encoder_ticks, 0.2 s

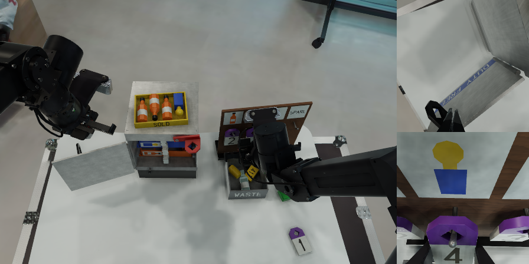R joints 24 101 40 25 16 11, 410 -166 110, 79 7 -61, 9 -100 0, 34. L joints -16 99 88 -63 0 8, 369 200 220, 21 -9 -97, -40 -92 0, 0. Camera -28 -5 780, 57 -3 -82, -4 -100 1
2319,3198,2505,2328,2229,2176,34,1870,3174,3049,1333,2052,2144,0

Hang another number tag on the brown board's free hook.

2320,3189,2527,2280,2232,2187,0,1870,3174,3049,1333,2052,2144,0
